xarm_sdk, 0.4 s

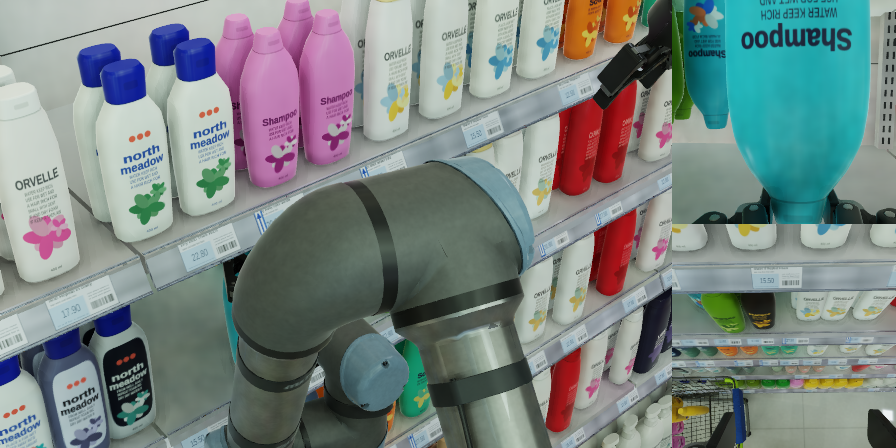R 377 -363 410, 47 0 -88, 0 -100 0, 87. L 649 37 208, 100 -9 0, 9 100 0, 35. Camera -234 593 941, 64 -52 -56, -63 -78 0
right.set_servo_cartesian([377.3, -362.9, 410.1, -179.9, -28.2, -0.1])
right.set_gripper_position(847)
left.set_servo_cartesian([648.5, 36.7, 207.6, 7.9, 89.7, 2.6])
left.set_gripper_position(344)

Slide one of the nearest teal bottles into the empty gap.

left.set_servo_cartesian([657.2, 132.0, 202.1, 6.0, 89.7, 0.2])
left.set_gripper_position(0)
